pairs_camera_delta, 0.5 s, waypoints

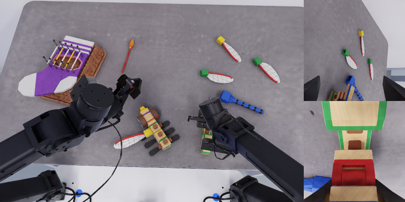R 211 55 813, 8 -13 99, -99 -15 6, 31. L -53 -34 612, 49 -46 74, 56 -48 -67, 65. Camera 824, 0 -39 -92

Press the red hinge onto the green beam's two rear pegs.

R: position x=-1 y=+1 z=+3 rotation rx=-0.1 ry=-0.7 rz=-0.3 grip=-16 | L: position x=+0 y=+0 z=+0 rotation rx=+0.0 ry=-0.1 rz=-0.1 grip=+1
